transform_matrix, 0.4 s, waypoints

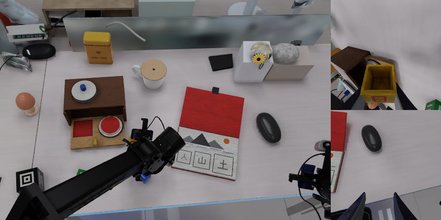R 233 -430 170, 63 -14 -77, -21 -98 0, 39. L 362 30 87, 59 22 -77, -80 17 -57, 38. Camera 30 15 865, 49 -9 -86, -7 -100 7
right matrix: 0.748 -0.212 0.629 0.233 -0.160 -0.977 -0.139 -0.430 0.644 0.004 -0.765 0.170; gripper: 0.039
left matrix: -0.003 -0.805 0.594 0.362 -0.961 0.167 0.222 0.030 -0.278 -0.570 -0.773 0.087; gripper: 0.038

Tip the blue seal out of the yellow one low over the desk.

right matrix: 0.749 -0.212 0.628 0.233 -0.159 -0.977 -0.140 -0.430 0.644 0.005 -0.765 0.170; gripper: 0.040
left matrix: 0.204 -0.717 0.667 0.380 -0.979 -0.138 0.151 0.024 -0.016 -0.684 -0.729 0.090; gripper: 0.000
